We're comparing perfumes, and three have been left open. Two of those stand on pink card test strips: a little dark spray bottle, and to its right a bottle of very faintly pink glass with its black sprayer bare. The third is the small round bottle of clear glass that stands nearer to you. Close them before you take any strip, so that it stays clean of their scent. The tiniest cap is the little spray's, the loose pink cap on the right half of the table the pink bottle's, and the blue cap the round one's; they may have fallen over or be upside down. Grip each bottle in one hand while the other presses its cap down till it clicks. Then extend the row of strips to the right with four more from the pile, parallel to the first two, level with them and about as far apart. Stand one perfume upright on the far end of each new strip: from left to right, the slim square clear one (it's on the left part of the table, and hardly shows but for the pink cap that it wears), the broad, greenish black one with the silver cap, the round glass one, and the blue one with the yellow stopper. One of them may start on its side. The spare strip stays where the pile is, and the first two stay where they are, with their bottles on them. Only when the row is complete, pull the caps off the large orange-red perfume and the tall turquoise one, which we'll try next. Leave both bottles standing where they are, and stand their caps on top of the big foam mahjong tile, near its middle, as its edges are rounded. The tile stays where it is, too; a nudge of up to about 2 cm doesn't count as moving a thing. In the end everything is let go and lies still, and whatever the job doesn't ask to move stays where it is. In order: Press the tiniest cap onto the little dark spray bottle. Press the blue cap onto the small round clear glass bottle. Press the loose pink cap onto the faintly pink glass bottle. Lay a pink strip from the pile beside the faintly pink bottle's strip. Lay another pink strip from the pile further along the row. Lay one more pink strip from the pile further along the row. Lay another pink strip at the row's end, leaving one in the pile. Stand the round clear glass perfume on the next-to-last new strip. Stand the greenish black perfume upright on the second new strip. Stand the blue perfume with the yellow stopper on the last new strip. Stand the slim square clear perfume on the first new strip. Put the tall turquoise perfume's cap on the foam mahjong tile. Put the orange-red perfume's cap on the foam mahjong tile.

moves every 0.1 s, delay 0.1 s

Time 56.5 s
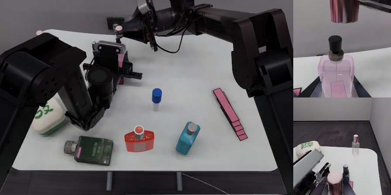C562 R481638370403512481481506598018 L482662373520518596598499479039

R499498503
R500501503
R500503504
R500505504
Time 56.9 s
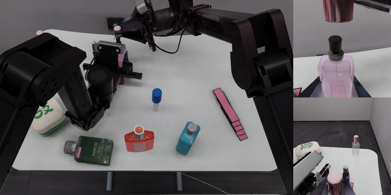C562 R480638370403512481481506598018 L482662373520518596598499479039

R501508503
R501509503
R500509503
R500510503
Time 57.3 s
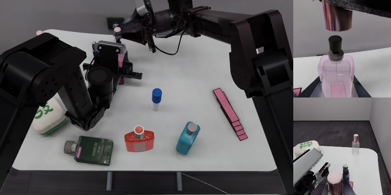C562 R480640370403511481481505598018 L482662373520518596598499479039

R500511503
R500511502
R500513501498501498490
R500512501
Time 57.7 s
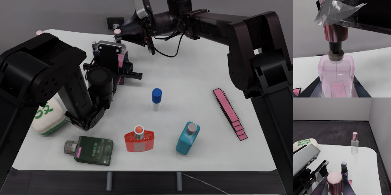C562 R480642370402512482482504598018 L482662373521518596598499479039

R499509500
R499510500
R499512500
R499513500
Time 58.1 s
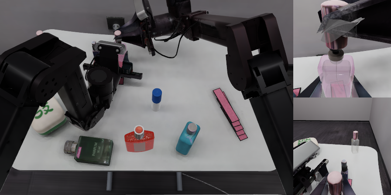C562 R480643370403511481481504598018 L482662373521518596598499479039

R499516500499502497490
R499518500498502497490
R499519500497503497490
R500520500497503497490
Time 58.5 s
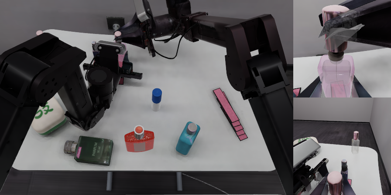C562 R480644370403510480480502598018 L482662373521518596598499479039

R500518499497502497490
R500518499496503496490
R500519499496503496490
R500518498495502496490
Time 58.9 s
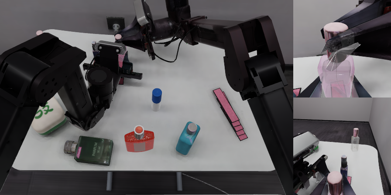C562 R480647370402511481481501598019 L482662373521518596598499479039

R501518498495502496490
R501520498494503496490
R501523498493503495490
R501523498493503495490
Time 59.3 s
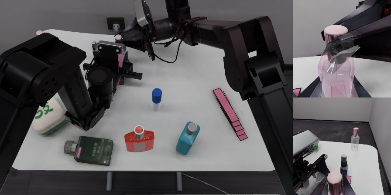C562 R480648370402511481481501598018 L482662373521518596598499479039

R500500500500500500490
R500500500
R500503499
R500503499
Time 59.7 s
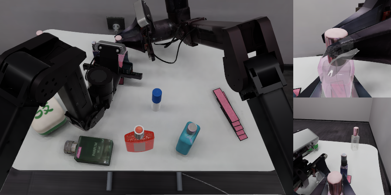C562 R480648370402511481481501598018 L482662373521518596598499479039

R500503499499500499515
R500503499499500499515
R500503500499500500512
hold
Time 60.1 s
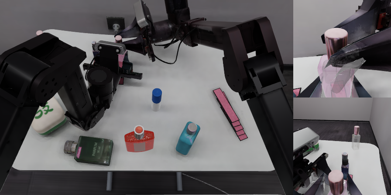C562 R480649370403511480481502598031 L482662373521518596598499479039

hold
hold
hold
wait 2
R506493501 L500500500500500500528
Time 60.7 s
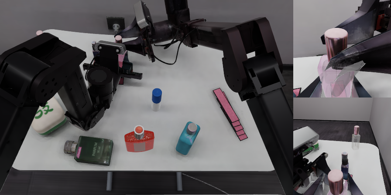C562 R480649370402511480481502598032 L482662373521518596598499479039

R512487502 L500500500500500500528
R522486501499505496500 L500500500500500500519
R529487500499510493500
R532495496498515490500 L499492495
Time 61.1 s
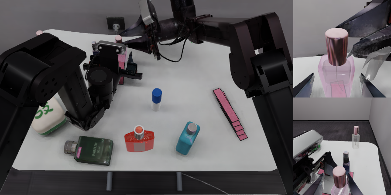C562 R485646369402513483484505599032 L482662373521518596598499479065

R533503492497517489500 L498485490
R533507490498519489500 L497475484
R533507490498519489500 L496469480
R533506490498520489500 L492468479499498501500
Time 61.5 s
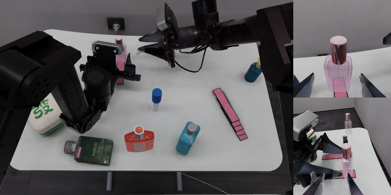C562 R498648365403526502505511599032 L481657368521519596598500479065

R533507490497520489500 L489469479497496503500
R534508490497521489500 L483475479495494505500
R535508490497521490500 L479480478494493506500
R535507489497521491500 L472485482496495502500
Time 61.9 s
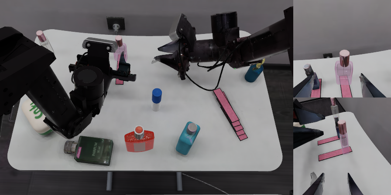C562 R509650360410538520527513595032 L477646361517522596598502482065

R536507489497521491500 L468487486498497498500
R536507489498520491500 L465490491501501496500
R535507488498520491500 L467488494505505495500
R535507487498520492500 L475488495507508496500
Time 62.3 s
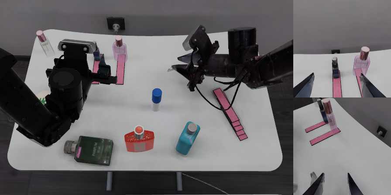C562 R523653354424551541553512584032 L463642355512526596599501487065

R536507487498521493500 L481486495509508498500
R536507486498521493500 L493489496507506499500
R536507486499521493500 L499494498504503500500
R536506487499521493500 L503498499
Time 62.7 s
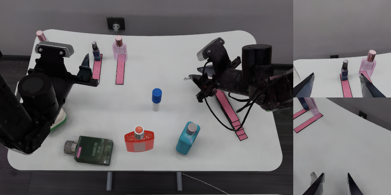C562 R536656347441559555573509568032 L456638353519518597598498481065

R535506488499520493500 L501499500
R525503493500515495500 L501500500
R521503494500512496500
R520503494500511497500
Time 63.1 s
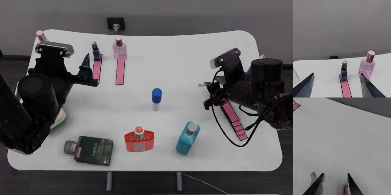C562 R546658343458563565585504552032 L457638353520517597598498480065

R520504493500511496500
R516503495500510497500
R512501497501507497500
R508503500501505498500
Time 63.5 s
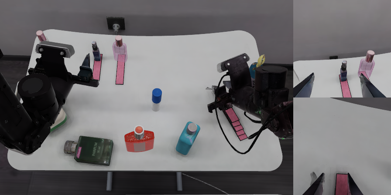C562 R551660340467565568591502542032 L457638353520517596598499480065

R505506501501503499500
R504508502
R503508502
R503508502500502499500
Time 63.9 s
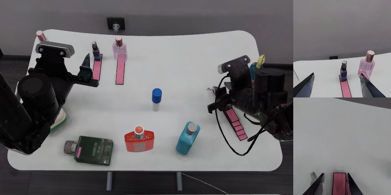C562 R552662341469565569592501540032 L457638353520517596598499480065

R503505502
R503503501
R503501501
R503501500
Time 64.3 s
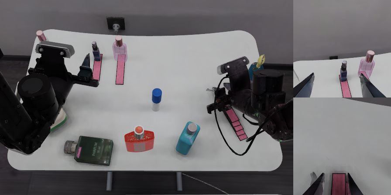C562 R552663341469565569592502540032 L457638353520517596598499480065

R504501500
R504501500
R502501499
hold
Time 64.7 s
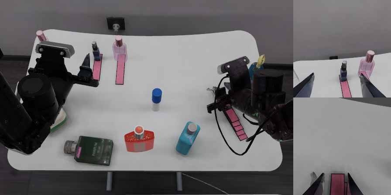C562 R553663341470565570592501539032 L457638353520517596598499480065

hold
hold
hold
R500505502
R499509503501501499500
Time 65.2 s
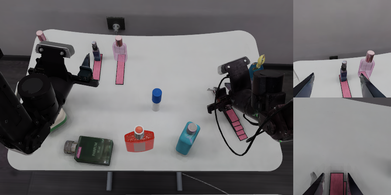C562 R553664341470565570592500539032 L457638353520517596598499480065

R499509504
R499505505
R499505505
R499506504
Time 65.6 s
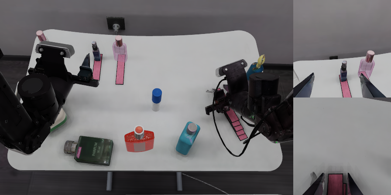C562 R553667342472565571593499538032 L457638353520517596598499480065

R499504503
R499502503
R498503504
R499503502
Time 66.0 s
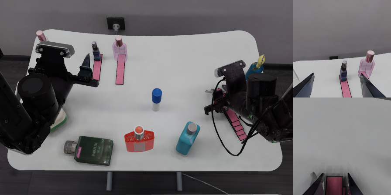C562 R553669343472565571593499537032 L457638353520517596598499480065

hold
hold
hold
hold
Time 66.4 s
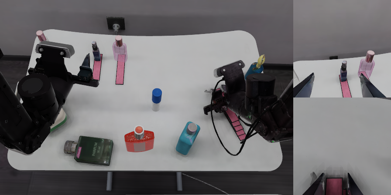C562 R553670343472565571593499537032 L457638353520517596598499480065

R499500500501500500483
R499500500501500500483
R500500500500500500490
R500500500500500500494
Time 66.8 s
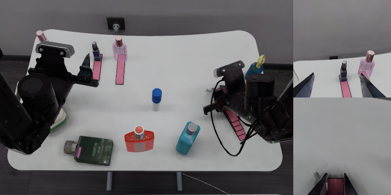C562 R553670344472564571593499538023 L457638353520517596598499480065

R500500500500500500493
R500500500500500500493
R500500500500500500504
hold
R500500500500500500490
hold
R500492501500500500504
R500483503
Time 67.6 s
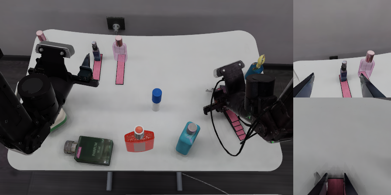C562 R553670344472564571593499538023 L457638353520517596598499480065

R493480511499502500500
R486484517497503500500
R479488520496505500500
R478490520495506499500
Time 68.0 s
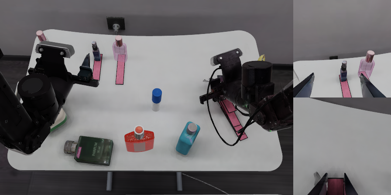C562 R548662349473564572593499536023 L457638353520517596598499480065

R476490520496507499500
R475489519497507499500
R474490518497506500500
R473494517497506500500
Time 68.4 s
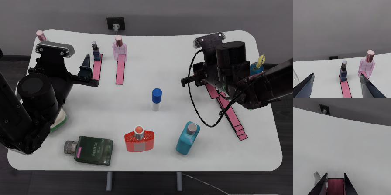C562 R538657357478567571596500530023 L457638353520517596598499480065

R472497516497505501500
R471499516497504501500
R471502516498504501500
R470504515498503501500
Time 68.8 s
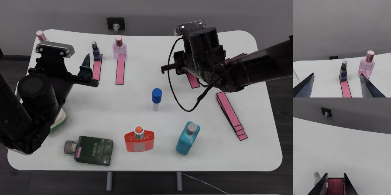C562 R526656363481568570597502525023 L457638353520517596598499480065

R470506514498504501500
R470507516498506501500
R470508516500508500500
R471510515501510499500
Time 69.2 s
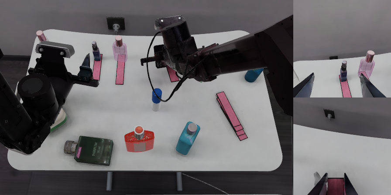C562 R515658369482569570598503522023 L457638353520517596598499480065

R474510514502513498500
R480509511503513498500
R485507509504512498500
R493503506503508498500
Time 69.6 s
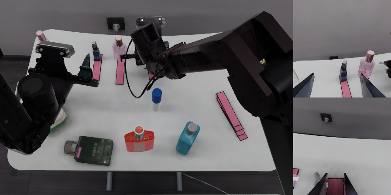C562 R503663374493568573600501508023 L457638353520517596598499480065

R497505504502506499500
R498507504502505499500
R498508503501504499500
R497506502502503499500
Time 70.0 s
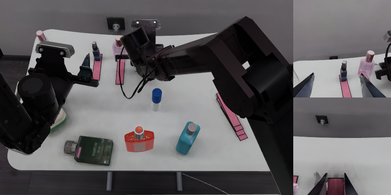C562 R501666375499566575600500501023 L457638353520517596598499480065

R498503503502502499500
R499503502
R499503502
R500504503
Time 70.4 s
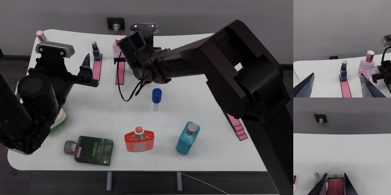C562 R500669375501566575600499500023 L457638353520517596598499480065

R500503503
R500499502
R500497503
R500497502
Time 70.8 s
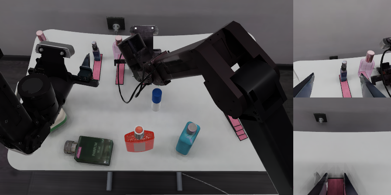C562 R500671375501566575600499500023 L457638353520517596598499480065

R500497502
R500497502
R500497502
R500498501
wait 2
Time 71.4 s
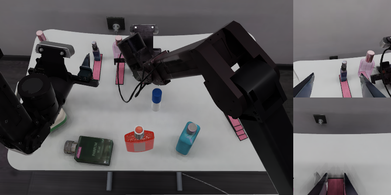C562 R500670375501565576600499499023 L457638353520517596598499480065

R500501500
R500502501
R500502500500500500514
R500502500500500500509
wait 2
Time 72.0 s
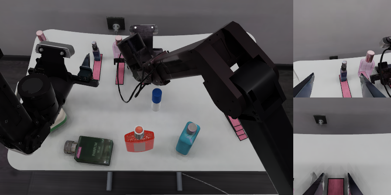C562 R500670376501565576600499499032 L457638353520517596598499480065

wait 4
R500493495
R500486491
R503478485498500501500
R505472483497500502500
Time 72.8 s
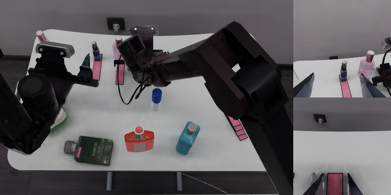C562 R500669373501565576600499499032 L457638353520517596598499480065

R517480482491498503500
R525491481485495504500
R532498481482495505500
R532499480482495505500
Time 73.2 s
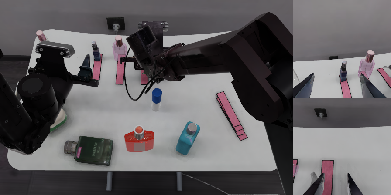C562 R507662367497574568600503501032 L457638353520517596598499480065

R529498478484494503500
R528498477486493501500
R530497478487493499500
R530497479488492498500
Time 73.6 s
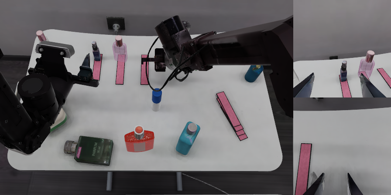C562 R520661361492585553600506505032 L457638353520517596598499480065

R530497479489492497500
R530497479490491497500
R530497478490491497500
R530497477491491497500
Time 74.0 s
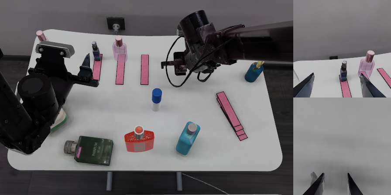C562 R532659355492591542599503512032 L457638353520517596598499480065

R530499476491491497500
R529500476492491497500
R529501476493491498500
R526502477494491499500
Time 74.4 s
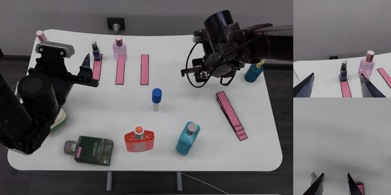C562 R544658348493594533598500520032 L457638353520517596598499480065

R516501483495493500500
R512502485496494500500
R510503486496494501500
R511503486496495500500
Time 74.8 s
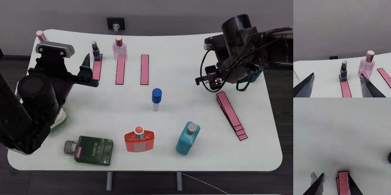C562 R552659343493596528596499526032 L457638353520517596598499480065

R509502488497496501500
R505501490498497501500
R501504493498498501500
R498506496
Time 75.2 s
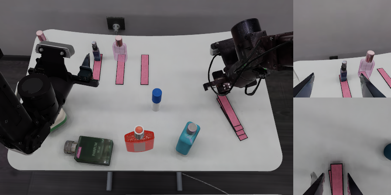C562 R556660340493596526596499529032 L457638353520517596598499480065

R498508497
R498510497
R498510497
R498507497
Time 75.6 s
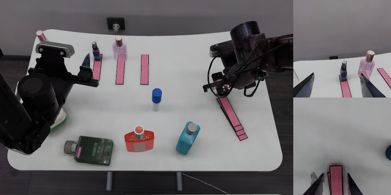C562 R556662340493596526596499529032 L457638353520517596598499480065

R499504496
R499502496
R499502496
R498501496
